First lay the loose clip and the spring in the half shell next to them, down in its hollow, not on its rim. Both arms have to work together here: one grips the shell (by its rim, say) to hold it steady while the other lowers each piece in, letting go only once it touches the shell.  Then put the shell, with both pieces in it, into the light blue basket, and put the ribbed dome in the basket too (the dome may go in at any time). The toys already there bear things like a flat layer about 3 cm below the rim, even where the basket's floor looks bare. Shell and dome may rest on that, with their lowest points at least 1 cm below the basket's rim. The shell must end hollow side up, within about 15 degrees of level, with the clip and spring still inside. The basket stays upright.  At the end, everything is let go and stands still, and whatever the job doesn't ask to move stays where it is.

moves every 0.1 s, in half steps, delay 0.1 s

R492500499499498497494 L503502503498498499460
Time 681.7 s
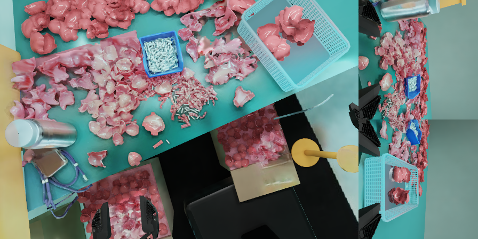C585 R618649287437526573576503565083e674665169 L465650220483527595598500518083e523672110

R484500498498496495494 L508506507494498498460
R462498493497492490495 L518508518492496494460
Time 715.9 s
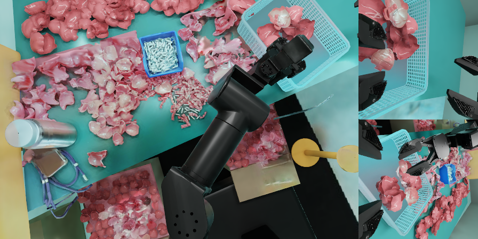C585 R616649332420560497497500600074e679617249 L589671320568553551560499420042e509622212

L506504496
L506504496
L503506497
L503506497
L503506497
L503506497
L503506497
L503506497
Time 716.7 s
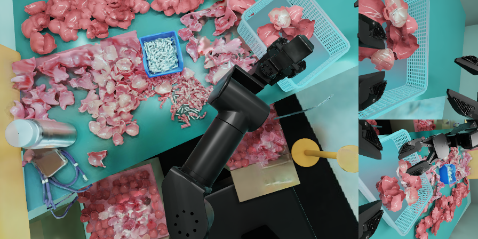C585 R616649332420560497497500600074e679617249 L590671320568553551560499420042e509622212

L503504499
hold
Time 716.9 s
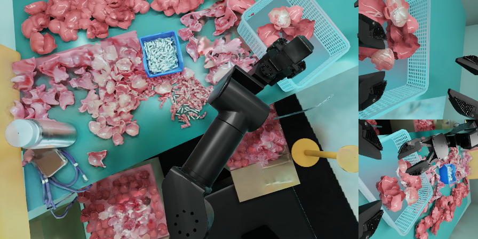C585 R616649332420560497497500600074e679617249 L590671319568553550560499420042e509623212

hold
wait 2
L501500498502502501514
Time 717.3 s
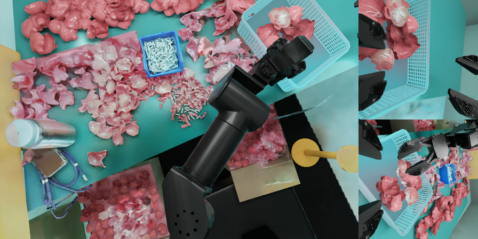C585 R616649332420560497497500600074e679617249 L590671319568553550560499420042e509623212

L501500498502502501512
L500500500500500500509
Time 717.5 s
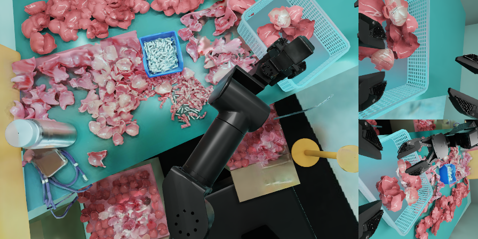C585 R616649332420560497497500600074e679617249 L590671319569553550559500420047e509623212

hold
hold
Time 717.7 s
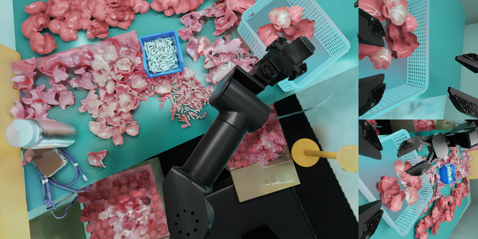C585 R616649332420560497497500600074e679617249 L590671319569553550559500419052e509623212

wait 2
L496486498
L495472496
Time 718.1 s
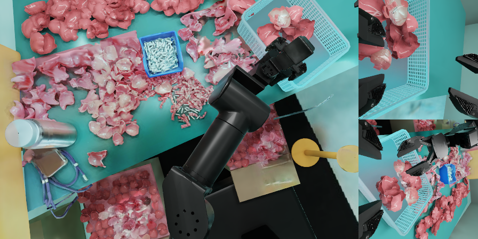C585 R616649332420560497497500600074e679617249 L590671319568553550559499420053e509622212

L489440495
L483418493
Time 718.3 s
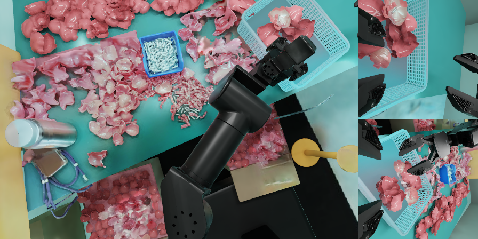C585 R616649332420560497497500600074e679617249 L590669318568553550559499420053e507621212

L469404485
L460404477
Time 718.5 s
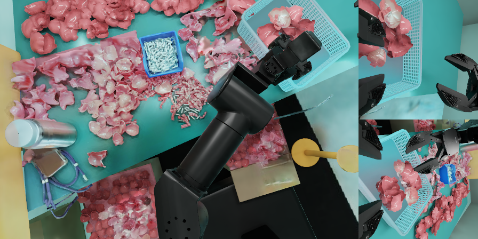C585 R616649332420560497497500600074e679617249 L588660317568553550559499420053e504617212

L454418475
L457432474
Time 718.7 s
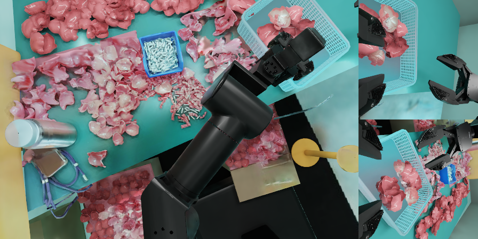C585 R616649332420560497497500600074e679617249 L584652314568553550560499420053e499614210

L469456481
L479470489
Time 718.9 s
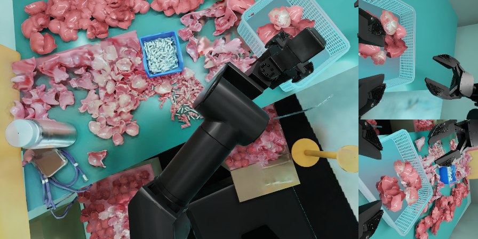C585 R616649332420560497497500600074e679617249 L580646312568553550560499420053e494611208

L492484493
L496492498
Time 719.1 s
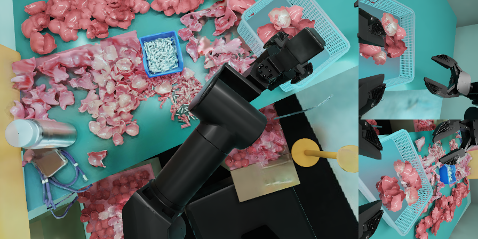C585 R616649332420560497497500600074e679617249 L578644310568553550559499420053e493610207

L500496500
L497496501
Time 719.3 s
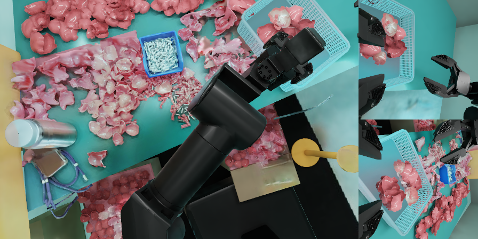C585 R616649332420560497497500600074e679617249 L578644310568553550560499420053e492610207

L497496501
hold
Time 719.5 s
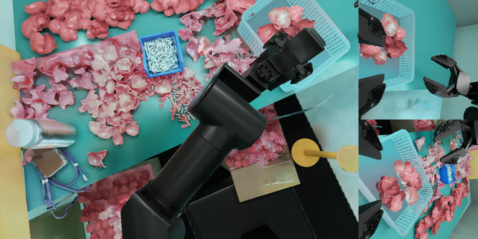C585 R616649332420560497497500600074e679617249 L578644310568553550560499420053e492610207

L497496501
L497496501
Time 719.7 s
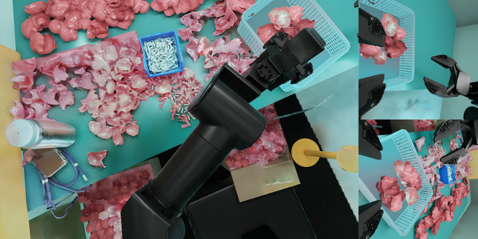C585 R616649332420560497497500600074e679617249 L578644310568553550559499420053e492610207

hold
hold
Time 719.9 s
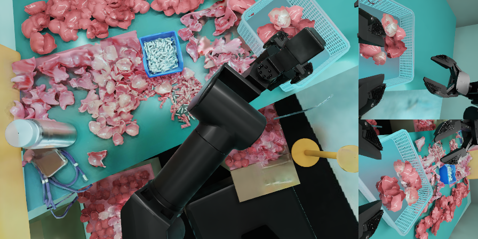C585 R616649332420560497497500600074e679617249 L578644310568553550559499420053e492610207

hold
hold
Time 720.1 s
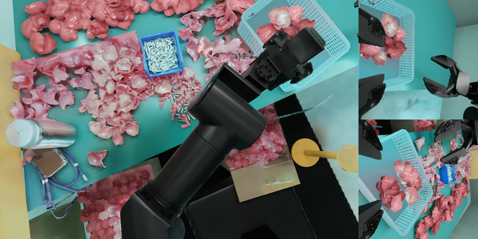C585 R616649332420560497497500600074e679617249 L578644310568553550560499420053e492610207

hold
hold
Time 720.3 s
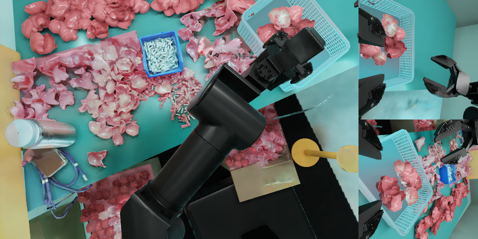C585 R616649332420560497497500600074e679617249 L578644310568553550560499420053e492610207

done
